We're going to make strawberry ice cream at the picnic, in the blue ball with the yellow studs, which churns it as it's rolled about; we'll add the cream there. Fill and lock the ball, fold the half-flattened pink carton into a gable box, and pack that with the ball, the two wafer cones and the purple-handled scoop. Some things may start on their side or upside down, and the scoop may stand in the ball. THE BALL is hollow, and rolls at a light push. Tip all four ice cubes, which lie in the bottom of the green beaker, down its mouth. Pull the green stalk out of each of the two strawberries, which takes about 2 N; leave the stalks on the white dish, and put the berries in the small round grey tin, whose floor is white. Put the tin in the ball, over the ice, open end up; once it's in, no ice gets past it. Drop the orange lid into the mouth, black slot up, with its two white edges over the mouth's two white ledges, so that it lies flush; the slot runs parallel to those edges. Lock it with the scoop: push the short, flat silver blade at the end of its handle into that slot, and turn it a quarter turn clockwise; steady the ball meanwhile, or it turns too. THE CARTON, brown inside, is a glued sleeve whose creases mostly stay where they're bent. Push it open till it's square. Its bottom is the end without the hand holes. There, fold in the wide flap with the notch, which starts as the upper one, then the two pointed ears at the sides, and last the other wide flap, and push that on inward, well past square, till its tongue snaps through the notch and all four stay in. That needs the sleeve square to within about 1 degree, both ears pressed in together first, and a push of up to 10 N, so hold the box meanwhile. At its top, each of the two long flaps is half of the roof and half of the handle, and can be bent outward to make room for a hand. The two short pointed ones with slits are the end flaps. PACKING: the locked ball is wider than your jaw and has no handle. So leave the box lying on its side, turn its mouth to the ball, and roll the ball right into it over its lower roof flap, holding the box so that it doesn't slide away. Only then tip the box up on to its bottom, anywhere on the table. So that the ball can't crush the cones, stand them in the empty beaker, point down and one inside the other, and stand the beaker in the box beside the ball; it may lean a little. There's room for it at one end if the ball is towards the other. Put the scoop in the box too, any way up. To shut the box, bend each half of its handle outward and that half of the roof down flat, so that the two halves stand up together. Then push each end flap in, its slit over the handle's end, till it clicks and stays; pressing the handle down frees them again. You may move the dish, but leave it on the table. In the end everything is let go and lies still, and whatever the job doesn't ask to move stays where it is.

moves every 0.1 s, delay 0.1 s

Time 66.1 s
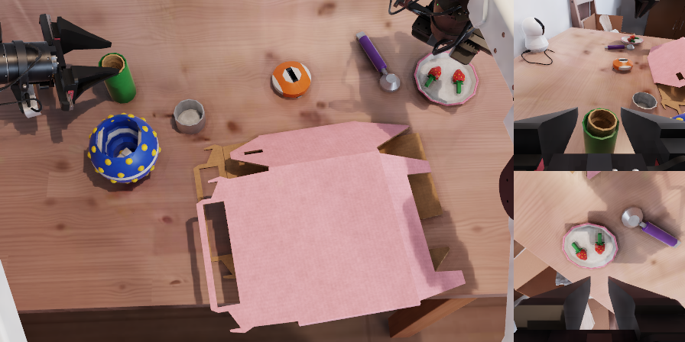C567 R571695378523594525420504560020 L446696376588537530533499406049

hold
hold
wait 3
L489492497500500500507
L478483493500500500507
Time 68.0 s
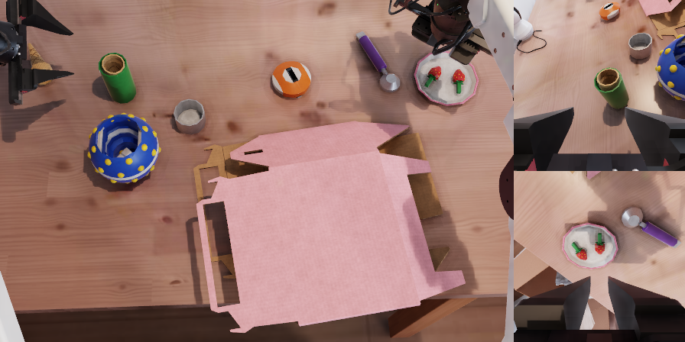C567 R571695378523594525420504560020 L431693375567569527502535406059

L489513503507510518500
L489514502507511518500
L488513503507511518500
L488510504507511518500
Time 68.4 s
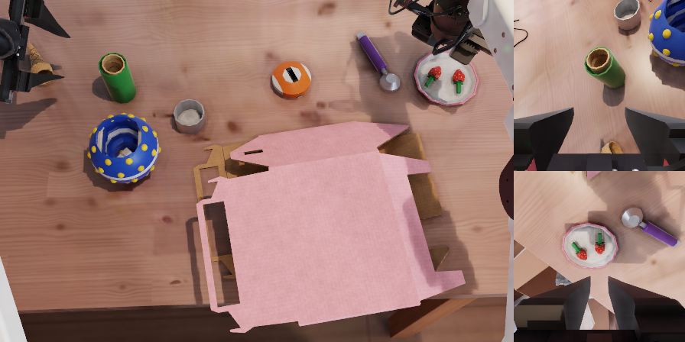C567 R571695378523594525420504560020 L427696376554580525481541411059

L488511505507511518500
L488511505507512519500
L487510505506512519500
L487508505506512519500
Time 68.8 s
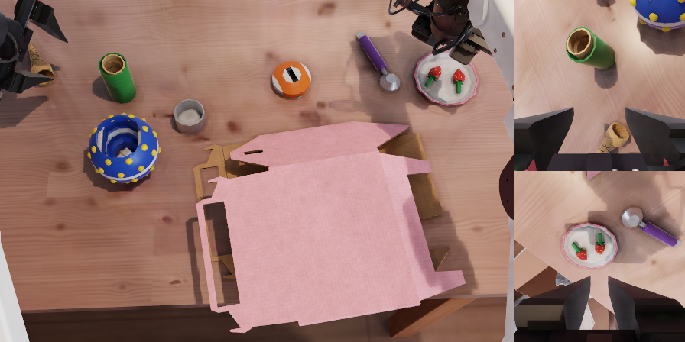C567 R571695378523594525420504560020 L424699377539589525460540418059

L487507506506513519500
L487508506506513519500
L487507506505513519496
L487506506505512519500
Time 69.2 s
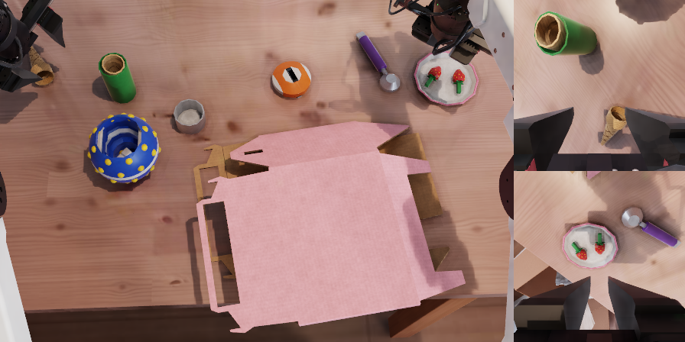C567 R571695378523594525420504560020 L420702378522594525439533428059

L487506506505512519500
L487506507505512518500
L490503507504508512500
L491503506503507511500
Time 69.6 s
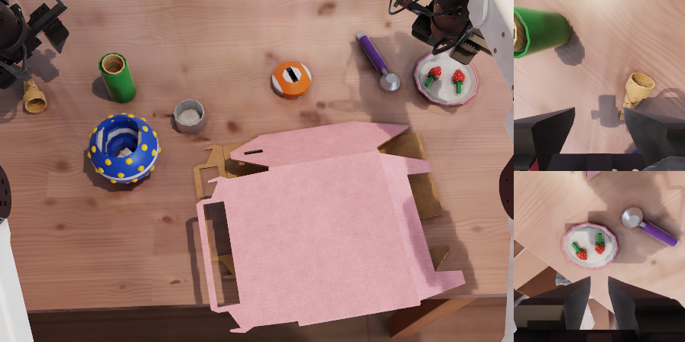C567 R571695378523594525420504560020 L417705378507596526425522438056

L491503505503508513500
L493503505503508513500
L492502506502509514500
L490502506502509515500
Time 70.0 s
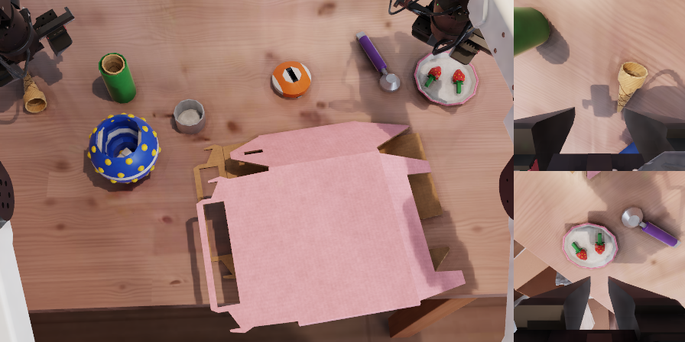C567 R571695378523594525420504560020 L415706379496596527417512446056

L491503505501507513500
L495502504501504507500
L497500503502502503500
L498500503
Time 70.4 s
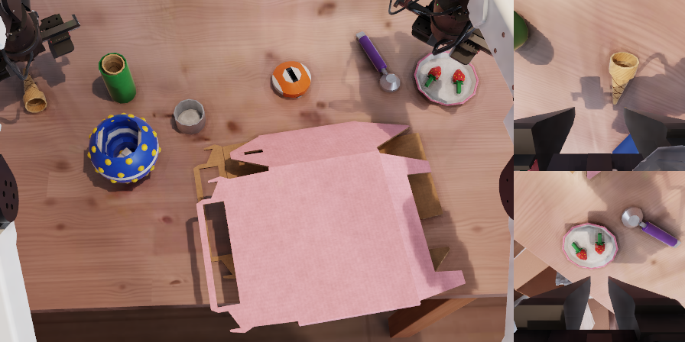C567 R571695378523594525420504560020 L413707380486595528411500454056

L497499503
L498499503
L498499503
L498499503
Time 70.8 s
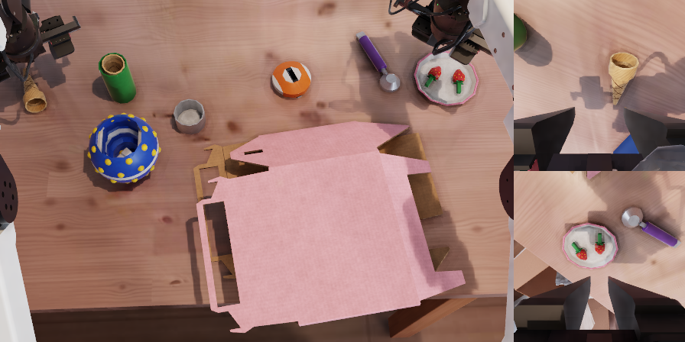C567 R571695378523594525420504560020 L413707380486595529411500455056

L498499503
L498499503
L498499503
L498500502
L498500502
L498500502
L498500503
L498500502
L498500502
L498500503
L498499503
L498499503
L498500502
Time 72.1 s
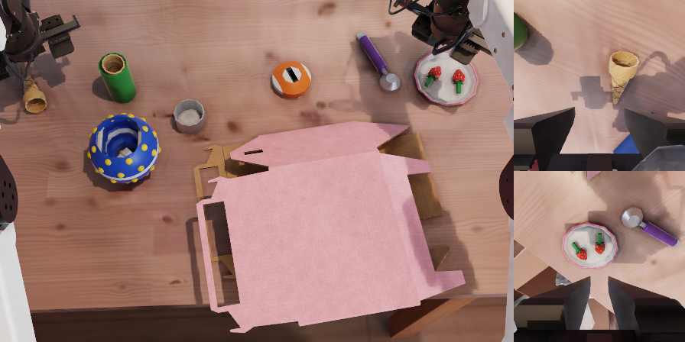C567 R571695378523594525420504560020 L413707380485595529411500455056

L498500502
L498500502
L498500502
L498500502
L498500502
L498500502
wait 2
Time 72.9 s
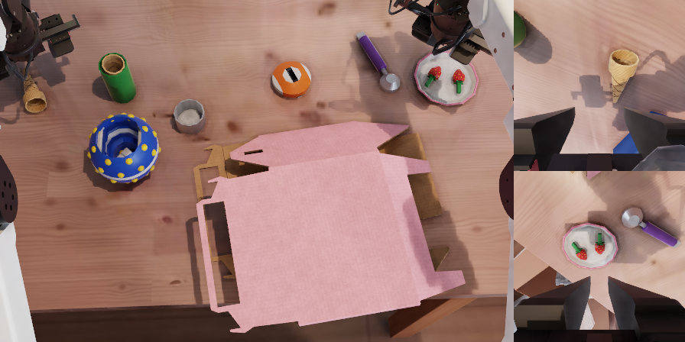C567 R571695378523594525420504560020 L412707380485594530411500455056

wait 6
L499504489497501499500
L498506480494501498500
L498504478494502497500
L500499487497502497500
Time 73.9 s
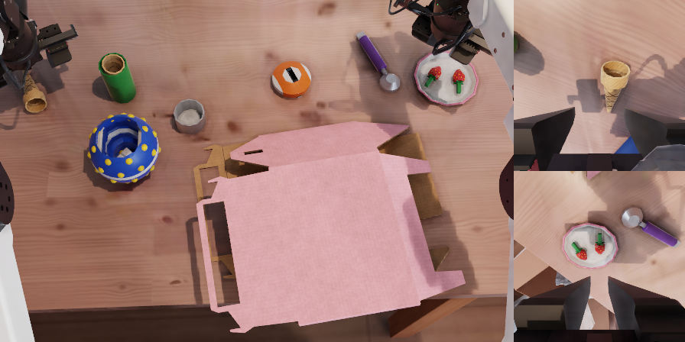C567 R571695378523594525420504560020 L411709376486596525410498456056

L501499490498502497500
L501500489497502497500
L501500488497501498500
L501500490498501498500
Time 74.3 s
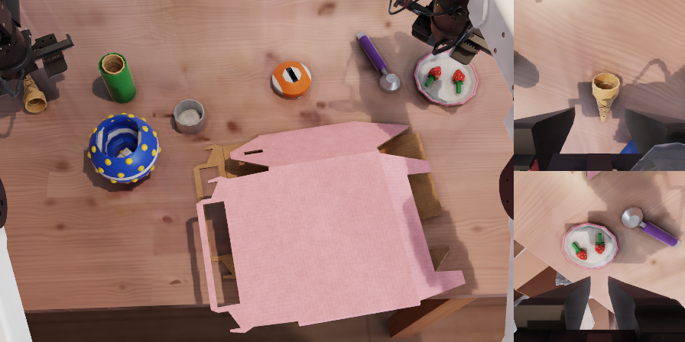C567 R571695378523594525420504560020 L411710372488597522410499457056

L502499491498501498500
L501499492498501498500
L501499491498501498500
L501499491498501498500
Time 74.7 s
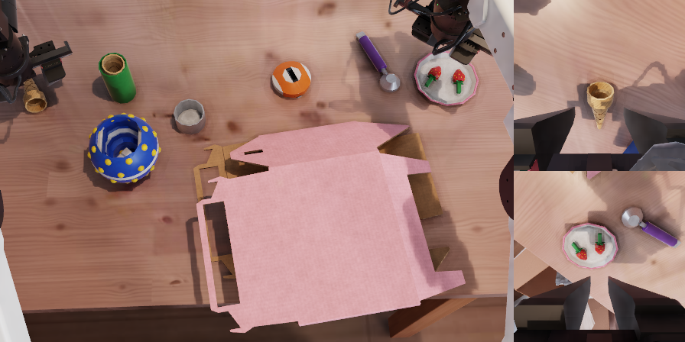C567 R571695378523594525420504560020 L410711369490598519409499458056

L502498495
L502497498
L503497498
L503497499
